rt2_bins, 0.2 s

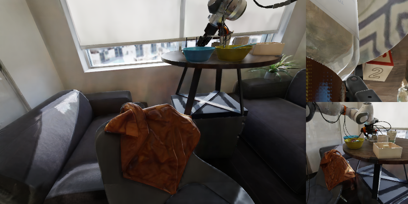R 830 -236 36, 46 13 -88, -24 97 2, 46. Camera 178 525 147, 77 -42 -48, -51 -86 -6

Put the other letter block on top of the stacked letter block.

0 129 128 126 128 129 128 118
